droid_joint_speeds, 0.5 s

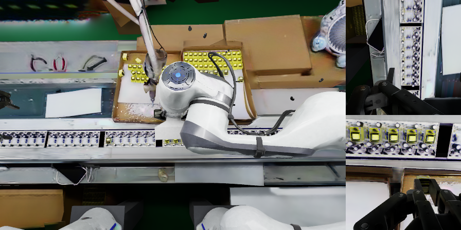R joints -71 69 92 -146 -76 109 70, 387 -49 71, 1 3 -100, -4 100 3, 17. L joints -23 -39 51 -148 33 118 94, 338 433 201, 0 0 -100, 100 0 0, 88. Camera 191 -54 762, 29 1 -96, 0 -100 -1

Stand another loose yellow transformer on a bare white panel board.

[0.38, -0.04, -0.07, 0.09, 0.01, 0.04, 0.28, 1.00, 0.00, 0.00, 0.00, 0.00, 0.00, 0.00, 0.00, 0.00]
